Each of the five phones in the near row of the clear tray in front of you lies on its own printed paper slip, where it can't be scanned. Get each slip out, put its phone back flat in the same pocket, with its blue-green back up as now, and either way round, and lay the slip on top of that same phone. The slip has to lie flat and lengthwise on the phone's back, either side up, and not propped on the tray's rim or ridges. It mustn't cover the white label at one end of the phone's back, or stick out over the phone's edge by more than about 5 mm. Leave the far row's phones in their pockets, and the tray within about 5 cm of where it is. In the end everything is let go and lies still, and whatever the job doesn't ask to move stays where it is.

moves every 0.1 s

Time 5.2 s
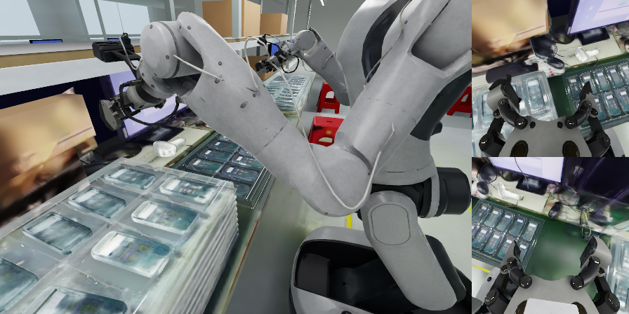C529 R522548522417556506506497600121e632562506 L438546376434556549559499580121e539557325

R502500498499501497460 L505500500499499498460
R504501495498502493460 L510501501497499495460
R505499492498503489460e501473528 L516500504495499492460e493487483
R506499491498504487460e501463536 L519499505495499491473e491482478
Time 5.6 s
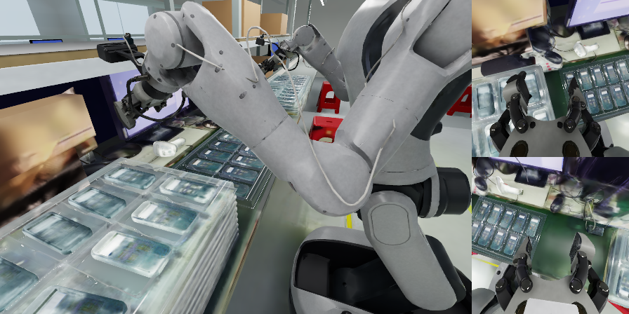C529 R524549520425566507510501599072e631556512 L442546377438564546557496582073e537553322

R508501493499504482465 L524501507492498489484
R508502491497505480479 L528503511491498486494
R508501493497506477493e490417545 L531504518489499484500e474434457
R510503497497507473500e484405538 L532507518486498482500e470421467
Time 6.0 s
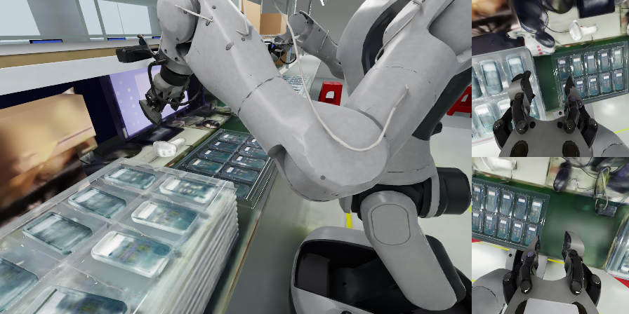C529 R526551513447585505516505599044e627534527 L455548384454581536553492584063e529536311

R511505501496509469500e473399526 L535511523485497480500
R513508500494511464500e461394514 L537511529485497479500
R517512501492515457500e449385503 L541513538485497478500
R521516506492518449500e436373489 L543515544485496477500e468433550
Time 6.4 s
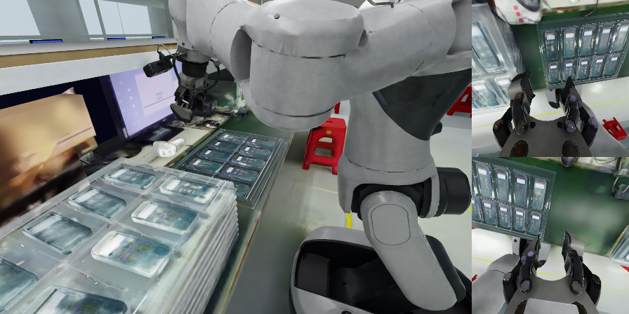C529 R526556506470595497516508598044e617515532 L471555398483597519546491588063e516510317

R524519513493521446500e429375478 L545519552485497477500e472447565
R526519524496524445500e423379465 L542521554485497480500
R525520535503524457500e442399468 L543526558488497483500
R521520544508522472500e463421473 L544529561491497486500
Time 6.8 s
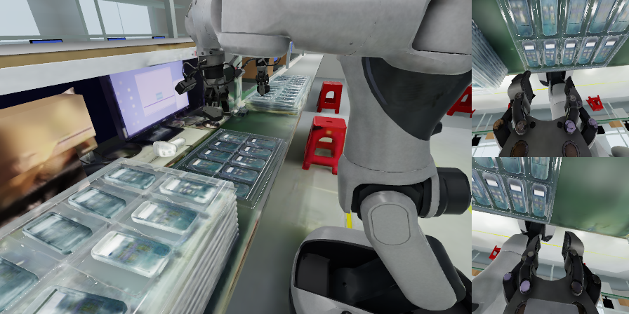C529 R531567499509599487526510596044e602497529 L489564421510599502539494592063e509498344

R516523544511518487500e485447483 L544533562496498495500
R513529534510512498500e501476494 L544537563500500502500
R512533514507504504500 L545539561502501504500e512492556
R511536499503500506500 L542539557501501505500e519479561
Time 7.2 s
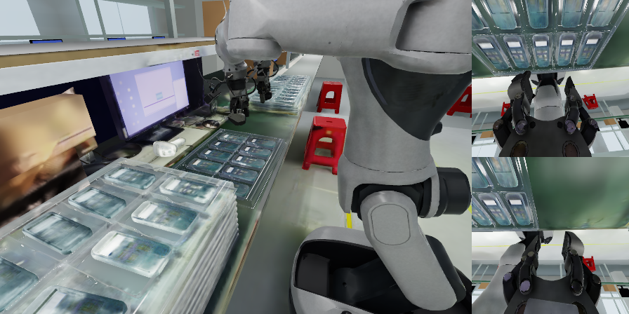C529 R535578509509600497538499592044e601488526 L507578446511599503538493592063e511501367

R513540499502500505500 L534541553500499508500e524487562
R514541500501500504500 L534543552500500508500e528505561
R514539500501500503500 L531540544500501506500
R514538501501500503500 L528537539501501504500
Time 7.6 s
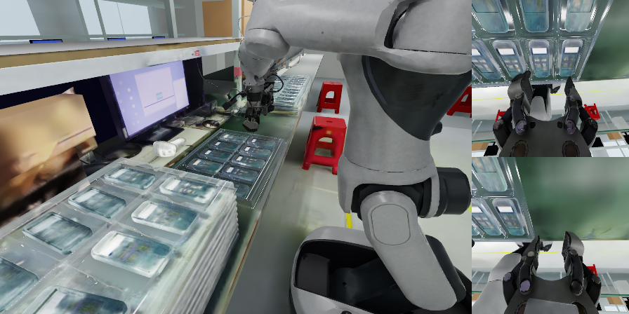C529 R538593510502600500538499592044e605495529 L519593466501600505538495592063e521502388

R514535500e508521505 L526534533
R515532500 L523532528
R511526499 L517525521
R509521500500501500500 L515521516
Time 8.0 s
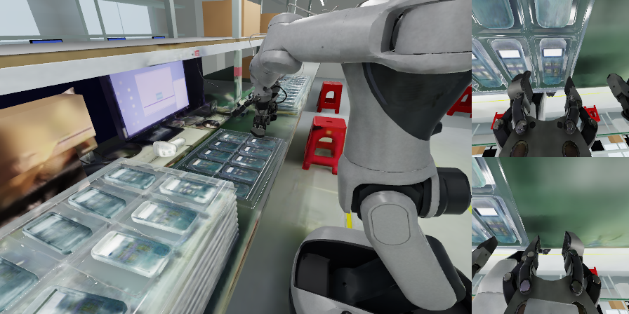C529 R542604510500600500538500592044e606501531 L527604477501600505539495592063e531512399

R505512501 L507512508
R504505500 L503505502
R502501500
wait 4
L499512501
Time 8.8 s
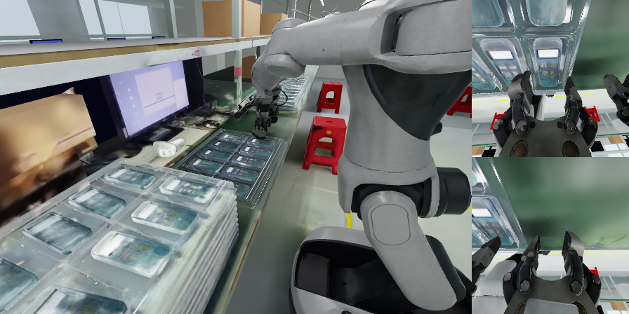C529 R543607510501600500539499592044e607502531 L528607478501600505539495592063e534515401

L498525502501500500500
L500526500
L501521499
L502512500500500500495
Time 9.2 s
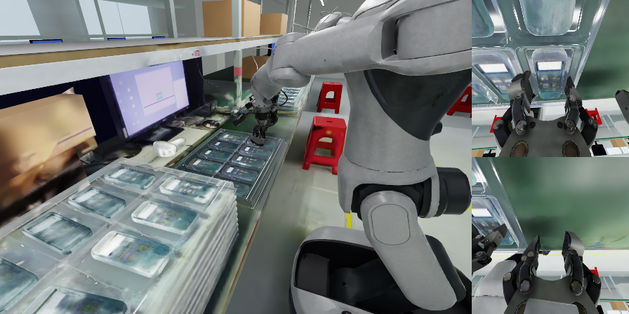C529 R543607510501600500539499592044e607502531 L527616478499600506539495592062e537521402

L504506501500500499495
L503501501500499499478
L502499501500499499480
L502493500500500499487
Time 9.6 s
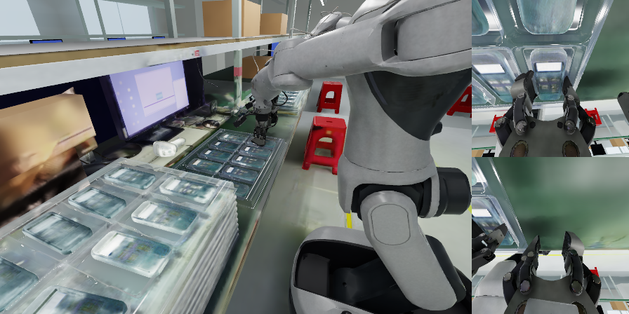C529 R543607510501600500539499592044e607502531 L528616478500600505539495592053e537523401

L501487500500500499487
R497501493 L497480494501500500487
R494501486 L493477487
R488500471 L487481474
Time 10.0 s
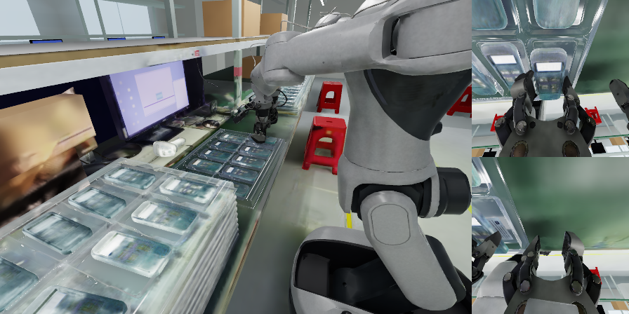C529 R542607507501600501540499592044e604502530 L527610474500600506539494592053e529519396

R484499461 L483486465e466475468
R480500452 L477494454
R479501449 L476497451
R480501451 L480499453
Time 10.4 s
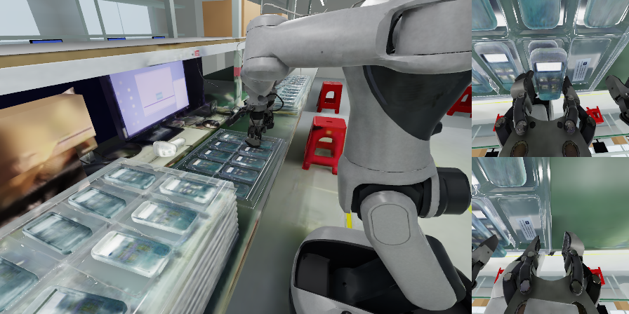C529 R535607490501600501540499592044e593505526 L519608457500600506539494592053e517512381

R482501454 L481498457
R486500466 L486498468e488482477
R490500475 L489499477e493480487
R494500488 L493498489
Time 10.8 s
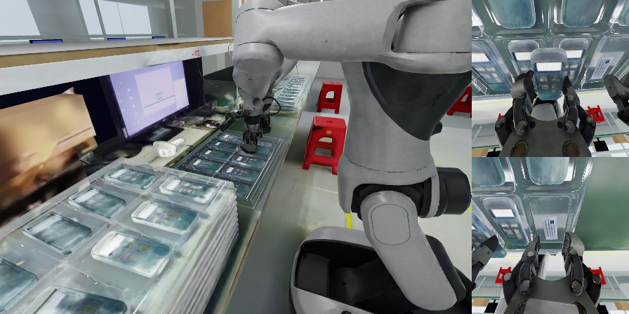C529 R530607478501600501539499592044e584507522 L514607445500600506539494592053e512507372

R498500494e494496496 L496499495
Re497495498
R498498500
R498498500
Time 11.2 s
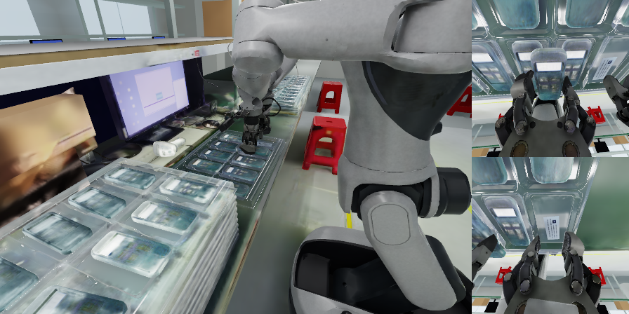C529 R530607477501600501539499592044e583506521 L514607445500600506539494592053e512506371

R498499500
R498499500
hold
hold
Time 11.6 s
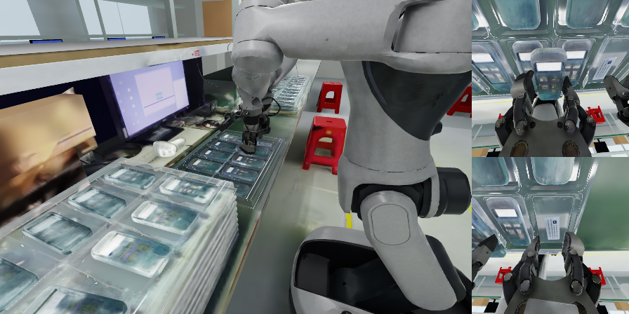C529 R530607477501600500539499592044e583506521 L514607445500600506539494592053e512506371

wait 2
R506504498500495500500
R513508497500490500500
R511515498500493500500
R505518500 Le503485509
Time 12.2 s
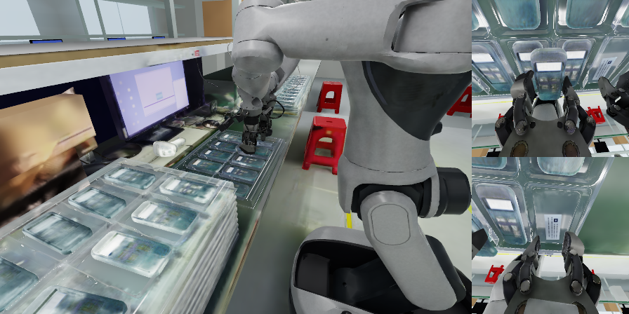C529 R532611476500600500531500595044e583506521 L514607445501600507539494592053e512506371

R502520501e492504495 Le504482512
R502519500e490502493 L497500499
R501512501
R500506500
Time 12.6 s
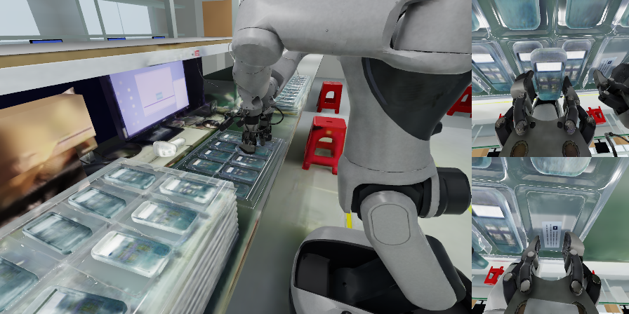C529 R533616477500600500531500595044e581507519 L514607445500600506539495592053e513502373

R502504499500500499472 Le505483511
R501502500500500499472 Le506481513
R501502500500500499482e495493496 L495499498
R501502500500500500487e494491496
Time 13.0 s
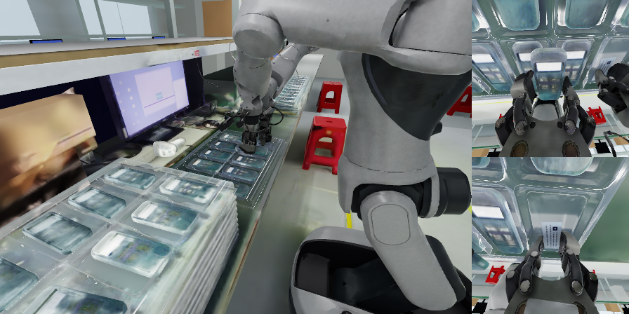C529 R533617476501600500531500595030e580506519 L514607445499600506540495592053e514498376

R501495501501499500487
R501489501501499500487 Le506486510
R503480507 L503500507e509488517
R505475514500501500490 L503499513
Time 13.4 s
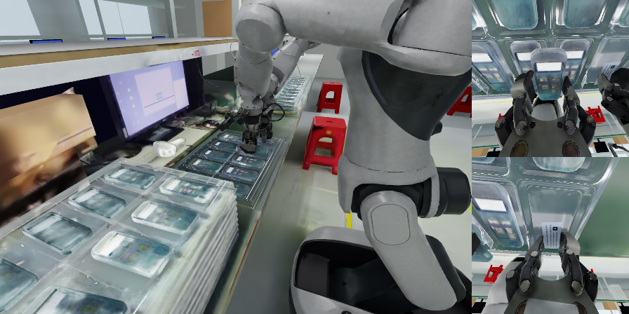C529 R534612478501600500530499595030e581502519 L514607446500600506539495592053e516496380

R508479530500503501490 L511500528
R511486540500503501490 L517500538
R515494548500505500490e531486515 L523500547
R516498551500505500490e531490514 L524500550
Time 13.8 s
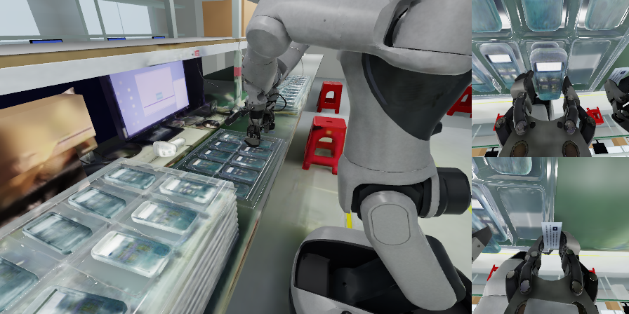C529 R538607493501600500534500594030e592496525 L520607461499600505539495592053e523500391

R516499550501505500490 L523500548
R515499547501505500490 L521500545
R510499534500503501490 L514500533
R507500525 L511500524
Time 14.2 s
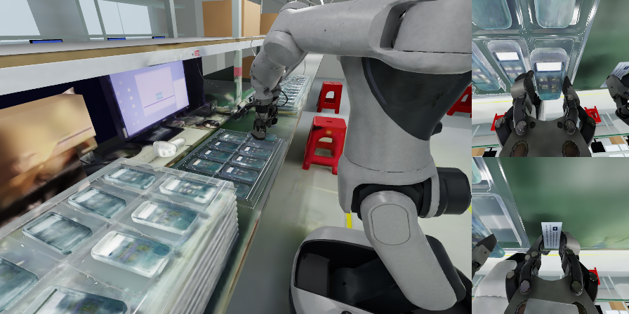C529 R543607509500600500538500593030e601494528 L526607476499600505539496592053e533506402

R504500512 L505500512
R502500505 L508500508501499497490
L504500503
L504500503
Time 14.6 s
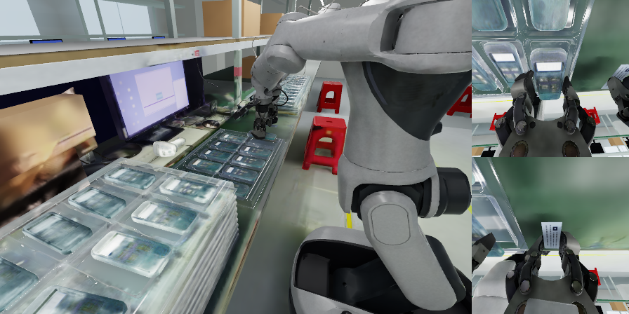C529 R544607511500600500538500592030e603494529 L527607478500600505538496592053e535511403

L504500503
L503499502
L501499502
hold
